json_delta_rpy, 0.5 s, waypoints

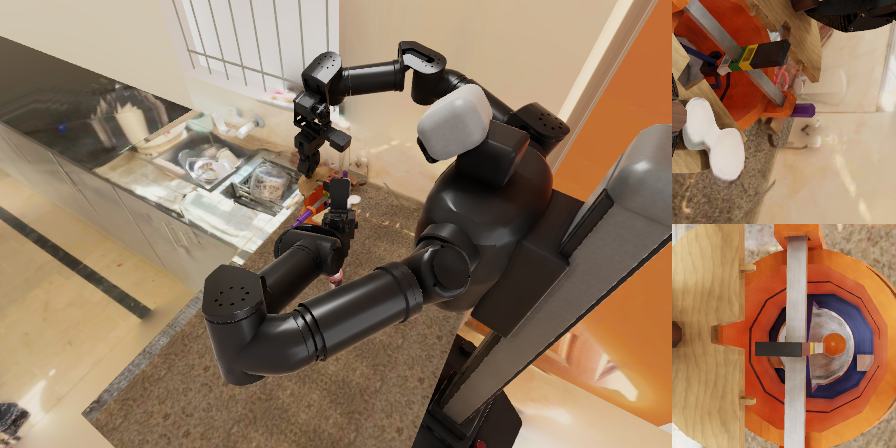R 541 -40 254, 13 -2 -99, -7 100 -3, 18. L 345 26 259, 49 -70 -52, -82 -58 0, 18. Camera -93 565 987, 43 -50 -75, -76 -65 0

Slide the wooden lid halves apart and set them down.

{"right": {"position": {"x": -28.0, "y": -15.3, "z": 110.3}, "rotation": {"roll": -4.7, "pitch": 3.3, "yaw": -6.3}, "grip": 0.00}, "left": {"position": {"x": -16.3, "y": 94.8, "z": 9.2}, "rotation": {"roll": -1.1, "pitch": -1.0, "yaw": -11.8}, "grip": 0.00}}
